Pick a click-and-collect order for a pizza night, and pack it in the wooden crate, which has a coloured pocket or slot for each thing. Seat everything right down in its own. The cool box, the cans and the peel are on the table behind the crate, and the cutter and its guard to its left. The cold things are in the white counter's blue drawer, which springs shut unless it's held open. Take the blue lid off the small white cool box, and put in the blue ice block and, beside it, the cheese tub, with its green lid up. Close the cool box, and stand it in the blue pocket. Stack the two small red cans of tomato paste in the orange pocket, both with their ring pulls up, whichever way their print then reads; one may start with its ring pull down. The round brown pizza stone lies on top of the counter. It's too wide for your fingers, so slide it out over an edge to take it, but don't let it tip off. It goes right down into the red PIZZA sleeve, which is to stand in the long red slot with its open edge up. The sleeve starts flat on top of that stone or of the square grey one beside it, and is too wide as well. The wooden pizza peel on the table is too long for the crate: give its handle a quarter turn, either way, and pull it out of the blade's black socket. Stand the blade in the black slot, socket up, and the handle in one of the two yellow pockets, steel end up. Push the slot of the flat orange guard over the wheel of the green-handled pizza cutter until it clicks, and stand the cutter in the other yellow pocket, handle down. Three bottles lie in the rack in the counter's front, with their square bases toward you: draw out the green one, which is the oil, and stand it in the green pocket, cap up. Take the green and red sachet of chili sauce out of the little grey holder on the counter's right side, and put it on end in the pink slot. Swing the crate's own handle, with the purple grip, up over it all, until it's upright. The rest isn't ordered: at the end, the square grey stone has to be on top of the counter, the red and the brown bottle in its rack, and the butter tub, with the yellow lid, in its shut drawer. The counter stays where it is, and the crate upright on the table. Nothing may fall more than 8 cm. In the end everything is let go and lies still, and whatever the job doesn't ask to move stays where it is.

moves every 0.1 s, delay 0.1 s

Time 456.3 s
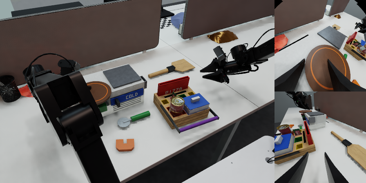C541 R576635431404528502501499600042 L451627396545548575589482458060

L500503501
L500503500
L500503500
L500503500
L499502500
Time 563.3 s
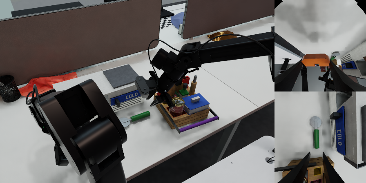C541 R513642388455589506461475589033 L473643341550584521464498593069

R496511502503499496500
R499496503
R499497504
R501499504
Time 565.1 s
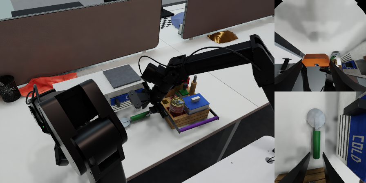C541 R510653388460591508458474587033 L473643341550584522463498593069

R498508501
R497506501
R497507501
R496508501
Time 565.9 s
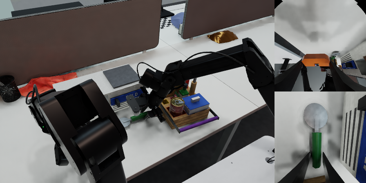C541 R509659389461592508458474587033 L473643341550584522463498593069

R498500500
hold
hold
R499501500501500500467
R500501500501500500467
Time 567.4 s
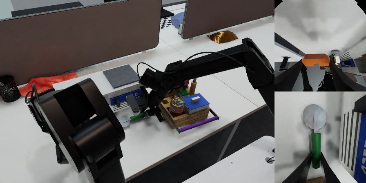C541 R509659389461592509458473587023 L474642345557578525462498593069

R509468477500504500490 L534496524505502486490
R508461467500504502490 L521499513502502494490
R509461463500505502490 L508502505500500497490
R509461459499503503490 L500503500
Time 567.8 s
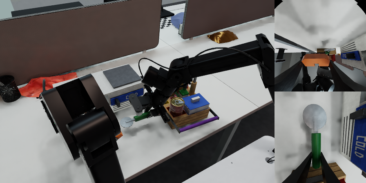C541 R513647378463592512461473588023 L484639353570566529464497593069

R506461457499502504490 L500502500
R502474474499501503490 L500502500
R501487491 L500502500
R501495502
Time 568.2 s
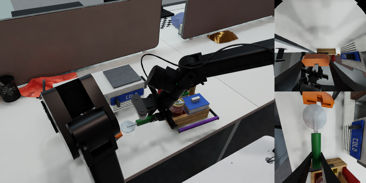C541 R514638366461591511462473588023 L484640353570566529464497593069

R500495503
R498494501
R498494500
R499495500
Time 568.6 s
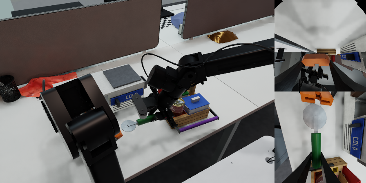C541 R515638366461592511463473589023 L484640353570565529464498593069

R499496500
R499497500
hold
hold
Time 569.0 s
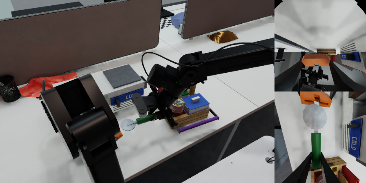C541 R515637367461591511463473589023 L484640353570565529464498593069

hold
L503499498498500501490
L506497497497500502490
L506496497497500502490
L504497499
L503498500
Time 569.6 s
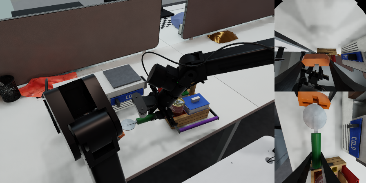C541 R514637367460591511463473589023 L486639353570566528463500593069

L503498500
L502498500
L502498500
L501497500
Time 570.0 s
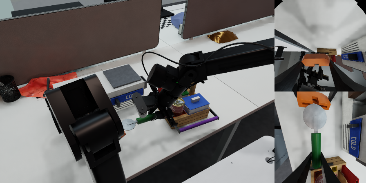C541 R515637367461591512463473589023 L487638353570566527463501593069

L501497500
L500496499497501509490
L500495499494501516490
L499495500492500519490
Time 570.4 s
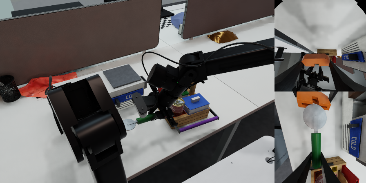C541 R515637367461591511463473589023 L487638353563574524464500593069

L499495500492499519490
L500496500492499519490
L500496500491499520490
L501496501491499520490
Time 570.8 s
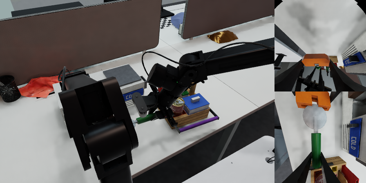C541 R515637367461591511463473589023 L487637353546587516464501593069

L501497501491499520490
L501498501495499514490
L501499502498499507490
L501499501499499503490
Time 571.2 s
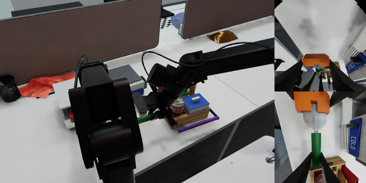C541 R515637367461591512463473589023 L490637354529595508464503593069

hold
hold
hold
hold
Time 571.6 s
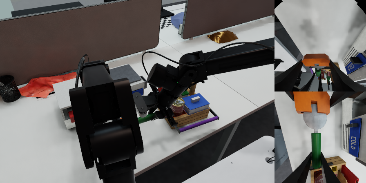C541 R515637367461591512463473589023 L490637354528596508463503593069

hold
hold
hold
hold
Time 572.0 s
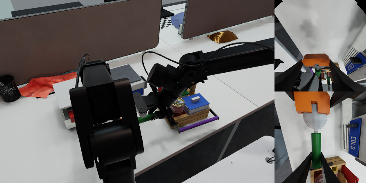C541 R515637367460591512463473589023 L490636354527596508463503593069

L501500502
R499500499 L503500504
R499499498500500501490 L506500504501500499490
R498499498499500501490 L508500504
R495497495499499503490 L512499504501501496490
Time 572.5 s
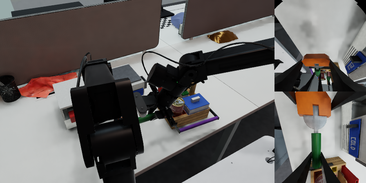C541 R514637367460591511463473589023 L490636355526596508463502593069

R492495491498498504490 L517498506502502494490
R490494490497497505490 L520497507502502492490
R490493489497497505490 L522497508503501492490
R492494492498498504490 L518498507502500494490
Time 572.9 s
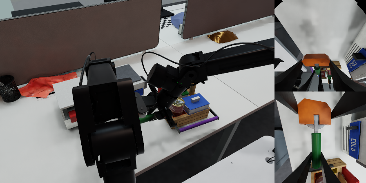C541 R514637366459591510463473589023 L494636356527596508464502593069

R491494491498498505490 L521497509502501493490
R490493491497497505490 L519496508503501492490
R489493491497497505490 L518496507503501491490
R492494493498498504490 L513496505503501493490
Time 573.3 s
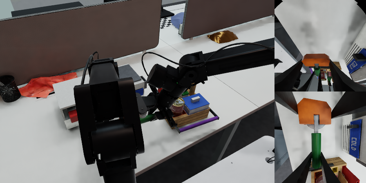C541 R514637366460591511463473589023 L494637356525596507464502593069

R495496495499499503490 L510497504502500495490
R496497497499499502490 L507498503501500496490
R498498499499500501490 L505499502501500497490
R500499500500500500490 L502499501501500498490
R502500502 L499500500500499499490
R503501504501501499490 L497501499500499500490
R503501503 L497501499
R504501502 L498501500
R504501501
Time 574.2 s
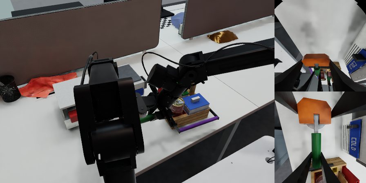C541 R514637366460591511463473589023 L494637356526596507463503593069

R503501501
R504500501
R504501501
R504501501
R503500501
R502500501
R502501501
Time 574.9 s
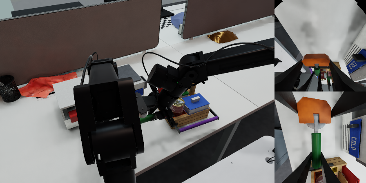C541 R514637366460591511463473589023 L494637356526596508463503593069

R502501501
R502500501
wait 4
L498500499
L498500499
L498500499
hold
hold
R501501500500500499523
R501501500500500499523
R499501500500500500518
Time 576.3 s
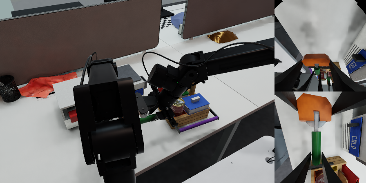C541 R516637367462592512463473589035 L493637356524597507463502593069

R493499496499499503500 L508498502501501497490
R493498496499499503500 L508498502501501497490
R496499497 L506498502
R498500497 L503499501
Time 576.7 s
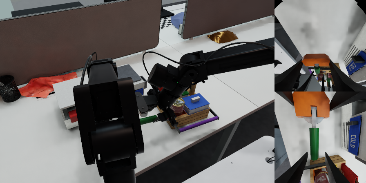C541 R516637368461591513464472589045 L493637356524597507463503593069

R500489498
R502479498
R521474500497511504500 L499494504508513504490
R540474502495522509500 L497489506516525508490
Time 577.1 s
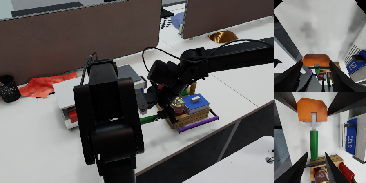C541 R516633367460591513466473590045 L493637356525597508465501594069

R554482507493534514500 L498483507523537512490
R558490511492542517500 L499481507527543514490
R561495512491546519500 L500482507528544516490
R560495513491547520500 L501484508529543517490
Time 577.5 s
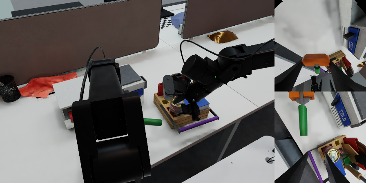C541 R539627368454585523509478597045 L494630357520594526510472595069

R561495514491547520500 L501487509529542519490
R562495513491547519500 L501488510529541521490
R538497509494530512500 L503488513530539523490
R514500506498514505500 L505488516531537524490
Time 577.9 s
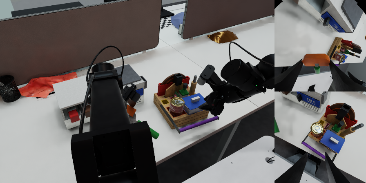C541 R564624372453577543565498576045 L495626358520584550567451556069

R502503502500504500500 L509486524530534527490
R501502502 L513485530530532529490
R501501503 L523481539529527527490
R501501503 L531477546527523524490
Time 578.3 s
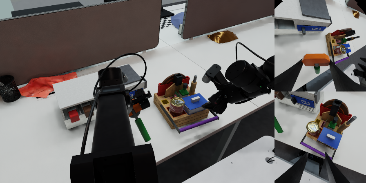C541 R564625372453577543567499574045 L500623365521572566592462511069

R501501502 L537475550522518519490
L538475550519514516490
L538472551518512514490
L539472550517511512490
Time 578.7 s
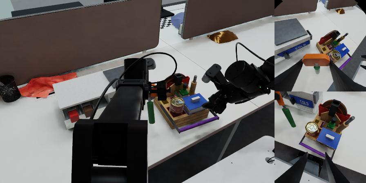C541 R564625372454577544568498574045 L515617381526560576597484480069

L539471551517510511490
L540471550517509510490
L529492535512506507490
L518512520506504503490
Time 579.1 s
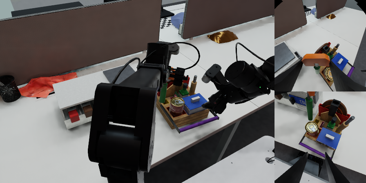C541 R564625372454577545568498573045 L533611400532550581593502462069

L506512510503501501490
L500501507503500500490
L499492506505499500490
L500492506504499500490
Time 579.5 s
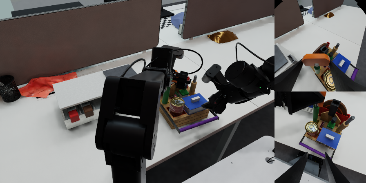C541 R564625372454577545568498573045 L534616401532552580592503461069

L500492506504499500490
L499493505504499500490
L499494505503499500490
L499496503
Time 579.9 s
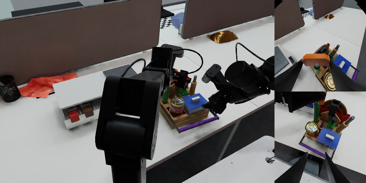C541 R564625372454577545568498573045 L534615402532550581592503462069

L500499502
L500499501
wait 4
L501503499
L502506498
L503507497
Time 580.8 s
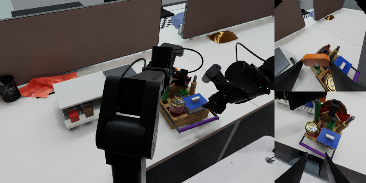C541 R564625372454577545568498573045 L534614402531548582592504462069

L502508498
L500508499
L499508499
L499508499
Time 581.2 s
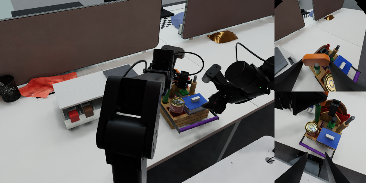C541 R564625372454577545568498573045 L535616402531548582592504462069

L500505500
L500503501
L500503501
L500502502
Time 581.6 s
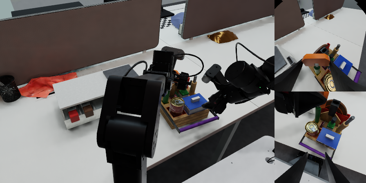C541 R564625372454577545568498573045 L535617402531549582592504462069

L500500502
L501500502
L499502499501500498490
L497503496503500497490
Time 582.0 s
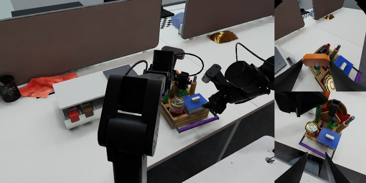C541 R564625372454577545568498573045 L535617403531548582592504462069

L497503494503501497490
L497499494504501497490
L496498494506500496490
L496499494506500496490
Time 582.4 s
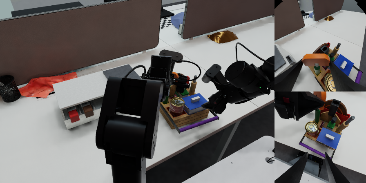C541 R564625372454577545568498573045 L534619401533544583592504462069

L498498496504500497490
L498497496504501497490
L496499494505501496490
L496500493505501496490
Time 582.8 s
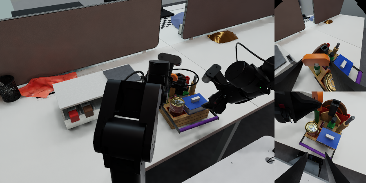C541 R564625372454577545568498573045 L533620399535538586592503461069

L498499495503500497490
L499500498
L500503499
L500507498
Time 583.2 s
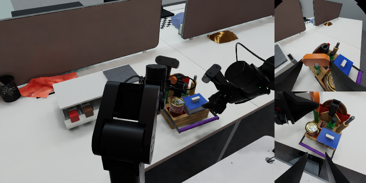C541 R564625372454577545568498573045 L532620398535534587592502462069

L500509498
L500511499
L500508499
L499508499
